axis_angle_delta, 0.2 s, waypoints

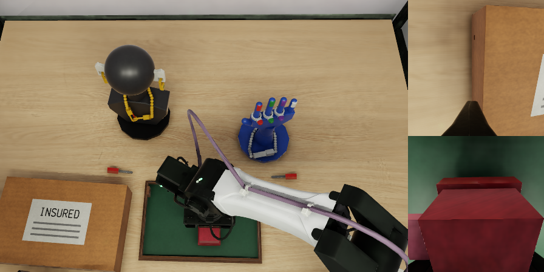R 173 -21 44, -2 -1 -100, -3 -100 1, 49. L 183 456 109, 11 -24 -97, -8 -97 23, 0. Camera 6 -1 871, 40 -1 -92, -1 -100 1

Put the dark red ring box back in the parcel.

right position: 0.5 0.9 -0.5; rotation: 0.65 -0.69 -0.31 1.5; gripper: 3.9
left position: 0.0 0.0 0.0; rotation: 0.27 0.90 -0.35 0.1
